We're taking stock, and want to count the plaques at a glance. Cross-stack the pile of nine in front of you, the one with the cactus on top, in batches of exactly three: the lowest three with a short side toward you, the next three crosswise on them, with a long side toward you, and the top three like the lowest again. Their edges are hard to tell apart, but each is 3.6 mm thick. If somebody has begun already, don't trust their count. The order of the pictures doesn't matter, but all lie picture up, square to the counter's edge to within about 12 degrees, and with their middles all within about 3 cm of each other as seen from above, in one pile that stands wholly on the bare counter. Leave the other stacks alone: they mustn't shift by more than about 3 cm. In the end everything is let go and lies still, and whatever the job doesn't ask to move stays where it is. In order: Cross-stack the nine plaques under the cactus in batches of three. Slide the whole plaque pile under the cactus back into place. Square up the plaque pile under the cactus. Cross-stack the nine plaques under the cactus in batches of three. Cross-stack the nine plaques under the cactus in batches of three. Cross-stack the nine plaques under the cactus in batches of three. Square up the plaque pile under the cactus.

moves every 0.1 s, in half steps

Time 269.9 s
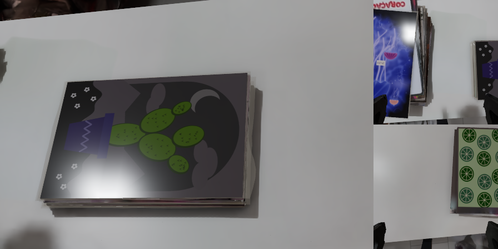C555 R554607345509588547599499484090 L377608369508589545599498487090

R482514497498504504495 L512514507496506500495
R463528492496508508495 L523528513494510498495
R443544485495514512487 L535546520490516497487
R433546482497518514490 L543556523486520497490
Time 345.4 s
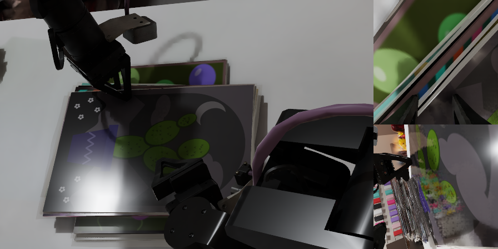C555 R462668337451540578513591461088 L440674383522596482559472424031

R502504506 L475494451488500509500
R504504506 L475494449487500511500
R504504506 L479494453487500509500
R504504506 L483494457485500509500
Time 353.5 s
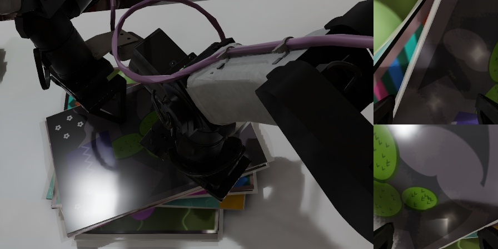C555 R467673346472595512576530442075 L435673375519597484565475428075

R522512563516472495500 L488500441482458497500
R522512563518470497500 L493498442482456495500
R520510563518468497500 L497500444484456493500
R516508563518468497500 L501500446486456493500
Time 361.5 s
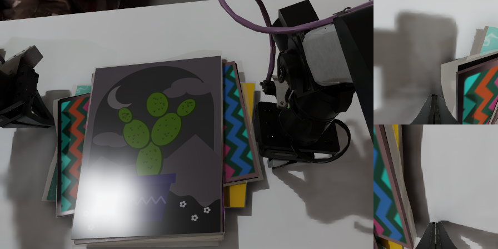C555 R494680348459591500591541501000 L409679377541591500591459502000

L500498504
L500498504
hold
hold
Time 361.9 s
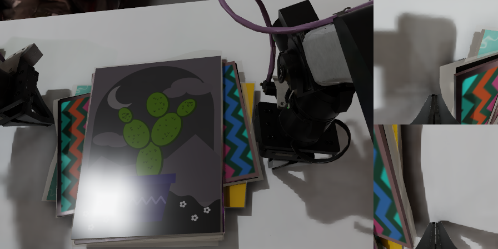C555 R494680348460591500591540501000 L409679378541591500591459502000

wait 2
R492498498 L508498500
R484496497 L516496499498498502500
R476496495 L522496503
R474496498 L526498504
R476496495 L522500507
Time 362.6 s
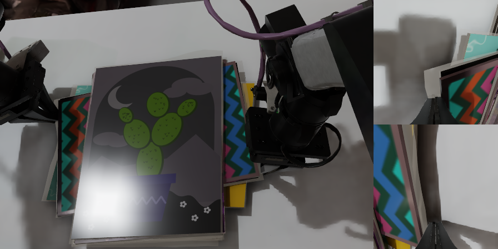C555 R491680346460591498591540501000 L413679378541591500591459503000

R480496497 L519502511
R486496501 L515500509
R484496501 L517498509
R484496501 L516498507
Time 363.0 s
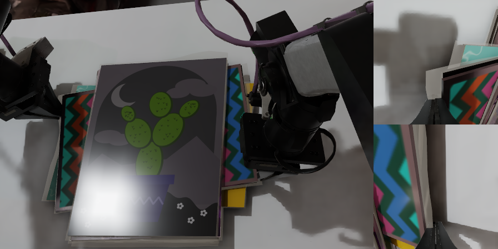C555 R489680344461592497592539500000 L414679380540592501592460504000

R482496501 L516498507
R482494503506500504500 L516498507
R480494505506500504500 L516498505
R483492509506500504500 L514498503
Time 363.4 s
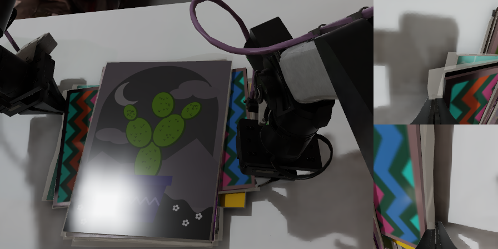C555 R488680342461592496592539499000 L415679382539592501592460504000

R485492511508500504500 L512498497
R487492513508500506500 L512496495
R487492513508498506500 L512496493
R487492515508498506500 L512496493
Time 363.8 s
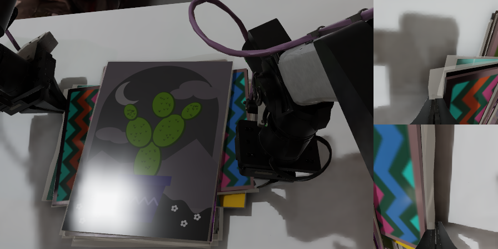C555 R488680342462592496592538498000 L416679383539592501592461504000

R487492515508498506500 L512496493
R487492515508498506500 L510498493
R487492515508498506500 L510498493
R489492515506498506500 L510496493
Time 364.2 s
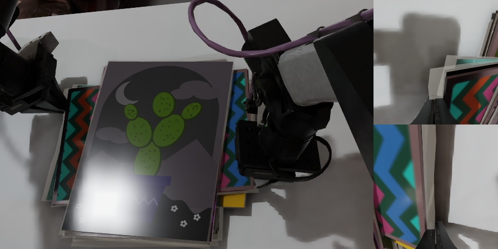C555 R488680342462592497592538498000 L416679383538592501592462504000

R489492513506498506500 L510496495
R489494513506498506500 L508496496
R491494511504498504500 L506496496
R492494508 L506498496
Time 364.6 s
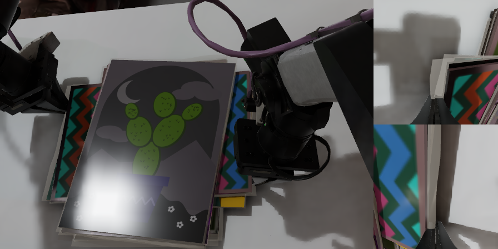C555 R488680343461592498592539499000 L416679382538592501592462503000

R492494506 L504498498
R492494506 L504498498
R492494506 L504498496
R514484503 L486486499
R534474500 L466474500
R544436497 L456438503
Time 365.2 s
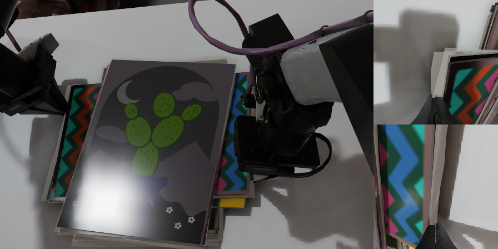C555 R488677344458591501591542502000 L416678381540591498591460504000

R550408491 L450404509
R544424491490504493516 L458402497508502504516
R539456490481506485516 L467420478511504509516
R532482500473512480540 L476438441505508514540
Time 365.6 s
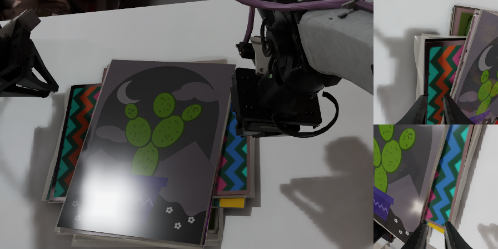C555 R487659351452587510588547508022 L415663381545589499589455501022

R529484512469516478531 L479448419501508518530
R526482529469520478540 L484448405499510520540
R528484532469522476531 L484444405501510520532
R538510506468520474519 L474466439503504520520
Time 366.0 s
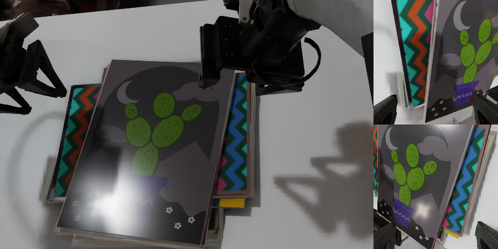C555 R484648362452587513588548504072 L420652367545589496589455493073

R547534481466516474505 L464492470501498520505
R552552461466514474500 L455514493501494522500
R550556461469512476500 L456522501501492520500
R546552469472510476500 L456522505503492520500
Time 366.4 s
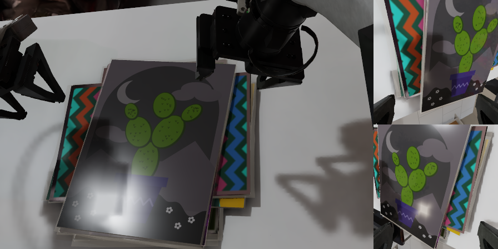C555 R485647362454588511589546501075 L420650363544589494589455492075

R546550471475510477500 L456520507503492520500
R540544474477508479500 L463514510505494518500
R531530476483506485500 L471508512507496514500
R523516483487504491500 L480504507505498510500
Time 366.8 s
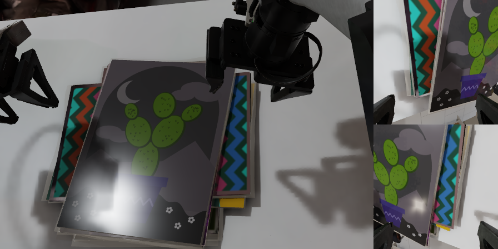C555 R488652360461592505592539495075 L416653364539592495592461495075

R513510487492502494500 L488502505504498506500
R506506492 L496498504
R500504496 L500496502
L502496504
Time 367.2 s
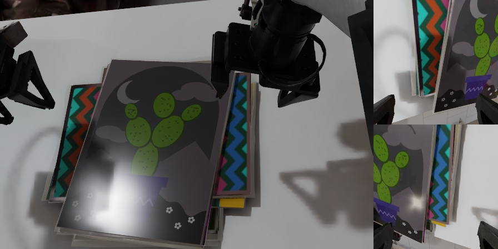C555 R490653359463593502593537493075 L415653364536593496593463495075

L502500502
L502500502
hold
hold
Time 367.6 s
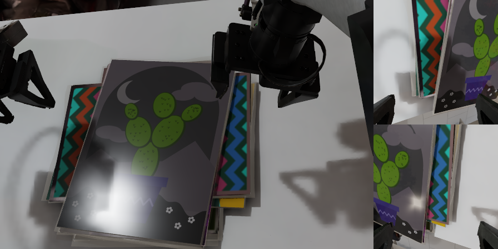C555 R490653359463593502593537493075 L415653364537593497593463494075

hold
hold
hold
hold
